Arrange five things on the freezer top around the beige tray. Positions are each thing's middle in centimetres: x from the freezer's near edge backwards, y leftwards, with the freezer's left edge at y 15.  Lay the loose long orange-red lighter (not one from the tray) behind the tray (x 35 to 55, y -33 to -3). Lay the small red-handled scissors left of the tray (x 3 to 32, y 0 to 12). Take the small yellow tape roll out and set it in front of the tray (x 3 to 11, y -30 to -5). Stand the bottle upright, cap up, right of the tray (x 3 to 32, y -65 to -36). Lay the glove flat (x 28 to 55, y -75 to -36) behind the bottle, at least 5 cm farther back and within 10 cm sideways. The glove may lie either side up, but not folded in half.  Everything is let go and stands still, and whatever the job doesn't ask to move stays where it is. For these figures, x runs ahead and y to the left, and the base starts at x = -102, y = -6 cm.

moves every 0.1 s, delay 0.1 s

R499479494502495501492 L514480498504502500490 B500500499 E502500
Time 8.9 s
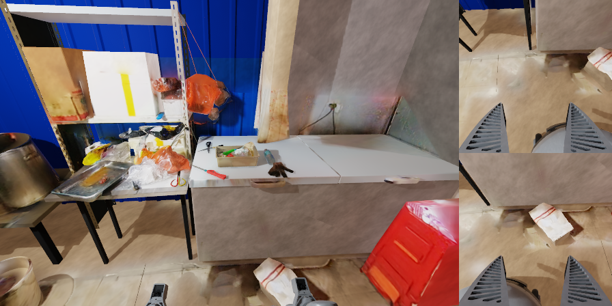C527 R559722347499588547600500502119e553613230 L442723342497589546600501504119e437612226 E500527

R498458488504491501492 L528460496508503499490
R497450482505488501486 L534452491509503499482
R495450479504488502492 L532452489509503499489
R496450479504488501487 L532452489509504499483
R500450480504488501492 L532451491509504499489
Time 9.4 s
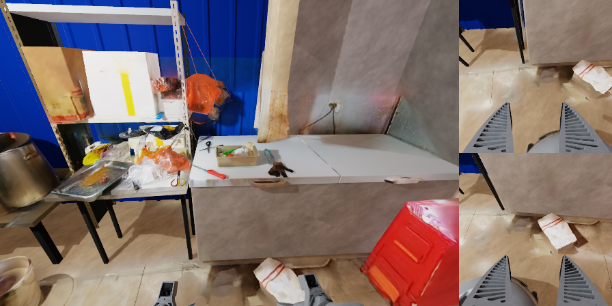C527 R558697341488584554598501520097e564610217 L458700340502580559600499498091e441609212 E500527

R499450480504488501486 L532451492509503499483
R499450480504488501492 L531450492510503500490
R497450480504488501487 L531450492510503500483
R497450480504488501492 L531451492509504499489
R496450480504488502487 L531451493510504499483
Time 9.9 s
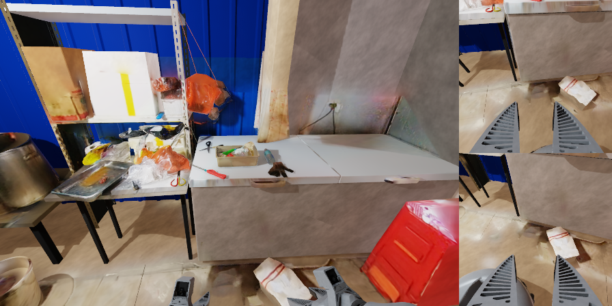C527 R558671334475578557592501539072e580603205 L476675337508569572600498491061e443604199 E500527

R495450481505488502492 L531451494510503500489
R494449481505488501487 L531451493510503500483
R493450480505487501491 L531450493510504499489
R494471487502492501500 L517471495505502499495
R495492494500497501500 L503491498
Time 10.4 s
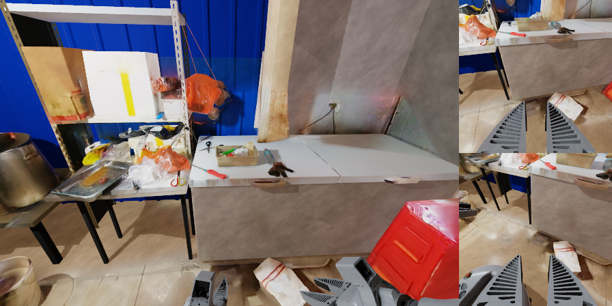C527 R557648326463573557583499556054e590594198 L491652335513557581599499485037e442599192 E500527

R498499498
hold
hold
hold
hold
hold
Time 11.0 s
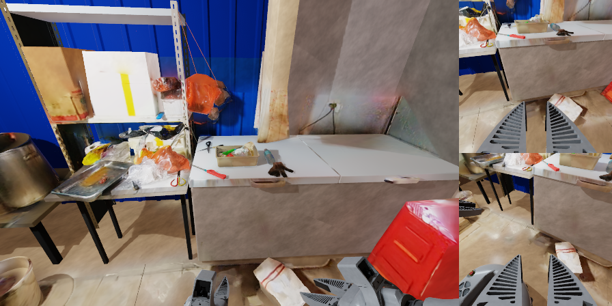C527 R557648326462573556583500556054e591593198 L491652335512558581599499485037e442599192 E500527

B505500501
B510501502
B515501503
B519501504
B521502504
B522502505
B522502505
B523502505
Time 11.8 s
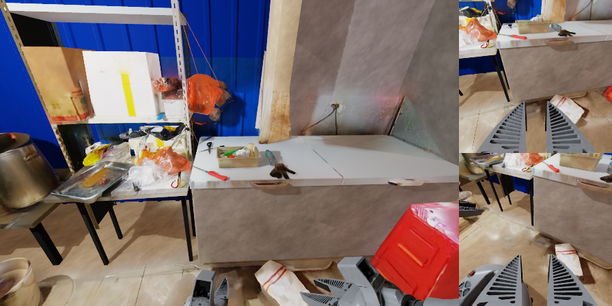C526 R560643330462573556583500556054e595589202 L494648339512558581599499486037e446594195 E500527

B523502505
B523503505
B523503505
B522503505
B522503505
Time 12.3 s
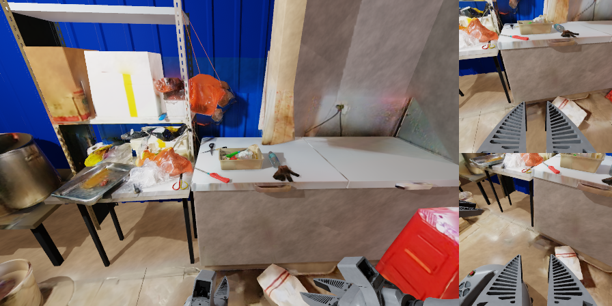C526 R555645332462573556583500556054e590590204 L489649342513558581599499485037e441596198 E500527

B522503505
B523502505
B523502505
B523502505
B523503505
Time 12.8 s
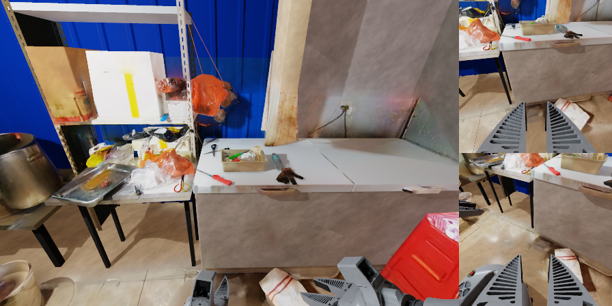C526 R558647326462573556583500556054e592592198 L492651336512558581599499486037e444598192 E500527

B523503505
B522503505
B522503505
B522502505
B523502505
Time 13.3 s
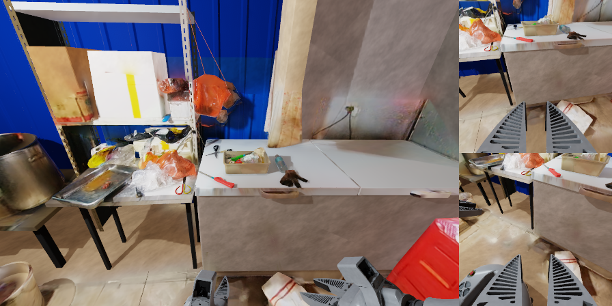C525 R557643330461573556582500557054e592589202 L491648338512558581599499486037e444594195 E500527

B523502505
B523503504
B523503504
B523503505
B523503505
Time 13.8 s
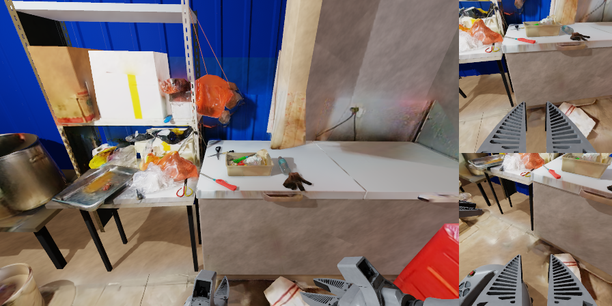C526 R562642330462573556583500556054e597587202 L496646339512558581599499486037e448593196 E500527

B523502505
B522502505
B522502505
B522502505
B522503505
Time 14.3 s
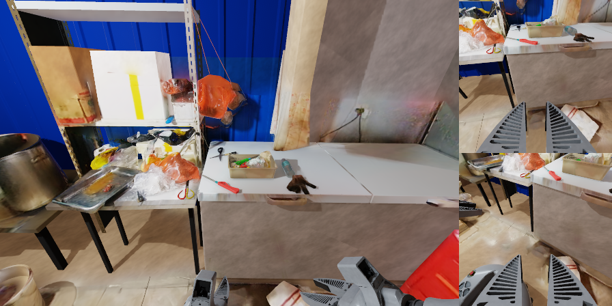C526 R557644330462573557583500556054e591589202 L491648340513558581599499485037e442595197 E500527

B523503505
B523503505
B523503505
B523502505
B523502505
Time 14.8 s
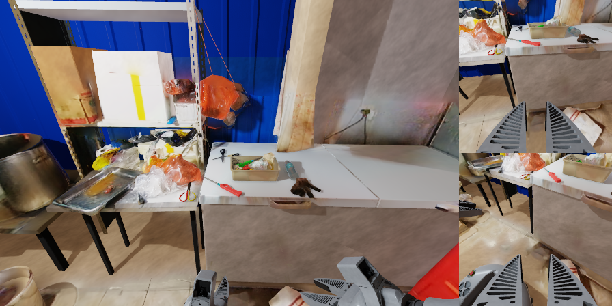C526 R558648326462573557583500556054e592594197 L492652335513558581599499485037e443599192 E500527

B523502505
B523502504
B523503504
B522503505
B522503505
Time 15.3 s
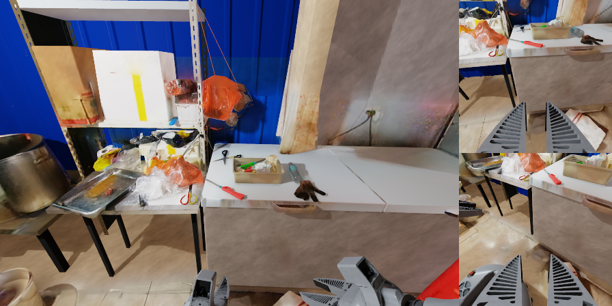C526 R557641328462573557583500556054e592587200 L491646338513558581599499485037e443592195 E500527

B522503505
B523502505
B523502505
B523502505
B523502505
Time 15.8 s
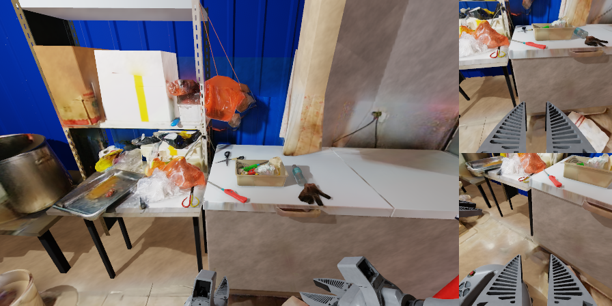C526 R556646328462573556583500556054e590592200 L490651338512558581599499485037e442597194 E500527

B523502505
B523503505
B523503505
B523503505
B522502505
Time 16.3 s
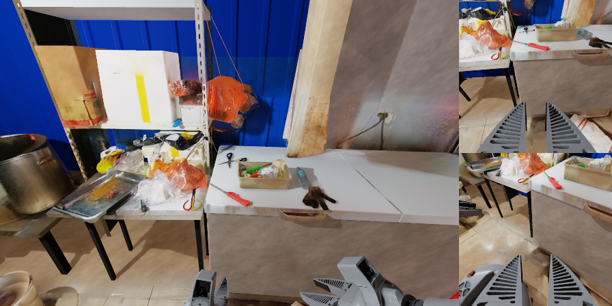C525 R558644328462573556582500557054e593589200 L492648337512558581599499486037e445595193 E500527

B522502505
B522502505
B523502504
B523503504
B523503505
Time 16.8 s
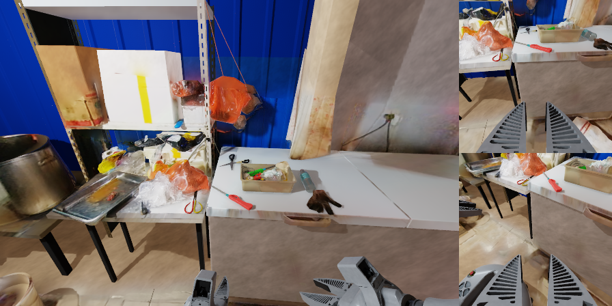C527 R558646325462573557583500556054e591592197 L492651335513558581599499485037e443597192 E500527

B523503505
B523502505
B523502505
B523502505
B523502505
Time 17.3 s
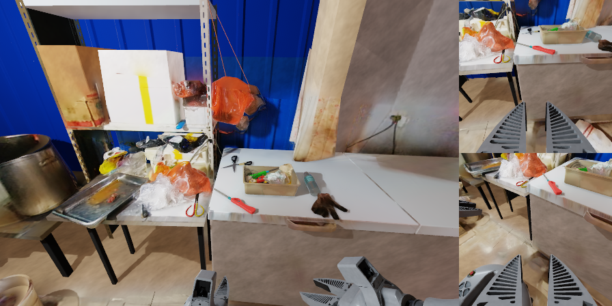C526 R558645328462573556583500556054e593590200 L492649337512558581599499486037e445596193 E500527

B523502505
B522502505
B522502505
B522503505
B523503505
